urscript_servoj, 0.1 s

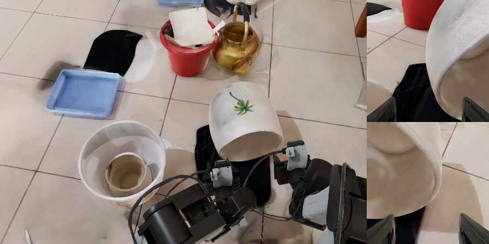R joints -21 109 22 58 -21 -21, 375 -309 149, 89 4 -46, 12 -98 15, 58. L joints -60 139 60 53 -61 -32, 358 -101 132, 97 5 -22, 9 -98 16, 59. Camera 6 20 968, 52 -2 -85, -3 -100 0
servoj([-0.3631, 1.8989, 0.3784, 1.0051, -0.3650, -0.3677]) # right
rq_move(103) # right
servoj([-1.0506, 2.4192, 1.0421, 0.9181, -1.0579, -0.5662]) # left
rq_move(102) # left

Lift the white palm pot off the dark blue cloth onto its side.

servoj([-0.3682, 1.9928, 0.4114, 1.0979, -0.3881, -0.3708]) # right
rq_move(104) # right
servoj([-1.0535, 2.5356, 1.1364, 1.0279, -1.1050, -0.4860]) # left
rq_move(104) # left
